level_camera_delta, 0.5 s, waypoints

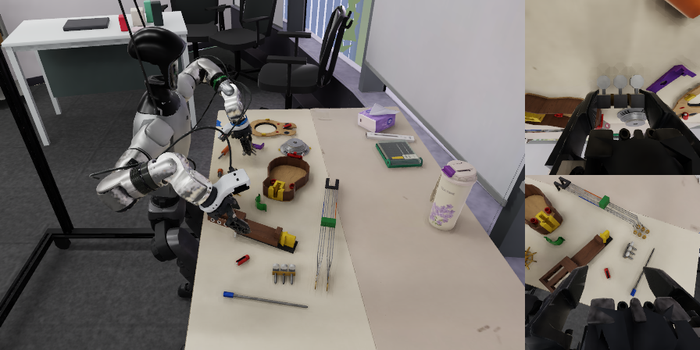R -48 598 650, 61 76 23, 35 0 -94, 81. L -48 723 1152, 28 96 0, -1 0 100, 58. Camera 768, 0 59 81, 100 0 0

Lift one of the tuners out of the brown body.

R500500500 L501521499501501500485
